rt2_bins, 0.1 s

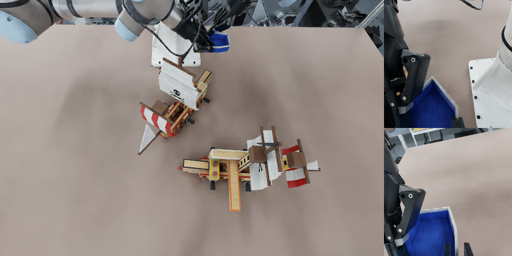R 243 133 229, -8 72 -69, 99 -4 -16, 22. L 158 142 224, 13 -62 -78, -99 0 -16, 4. Camera 803 7 704, -42 7 -91, 6 100 5

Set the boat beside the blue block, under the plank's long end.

0 128 127 128 128 128 128 190 128 128 128 128 128 128 255
